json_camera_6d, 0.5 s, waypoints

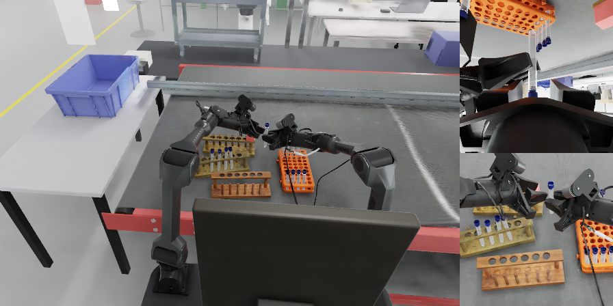R 149 -67 1238, -74 -13 66, -63 48 -61, 11. L 109 -96 1207, 76 12 64, -48 -55 68, 36. Camera 927, 0 -78 -63
{"right": {"position": [0.149, -0.067, 1.238], "rotation": [0.233, 0.870, 0.435, -0.630, 0.475, -0.614], "gripper": 0.011}, "left": {"position": [0.109, -0.096, 1.207], "rotation": [-0.438, 0.823, 0.361, -0.484, -0.554, 0.677], "gripper": 0.036}}

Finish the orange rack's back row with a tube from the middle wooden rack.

{"right": {"position": [0.179, -0.069, 1.249], "rotation": [0.238, 0.869, 0.434, -0.631, 0.478, -0.611], "gripper": 0.000}, "left": {"position": [0.039, -0.066, 1.218], "rotation": [-0.446, 0.839, 0.311, -0.536, -0.529, 0.658], "gripper": 0.036}}
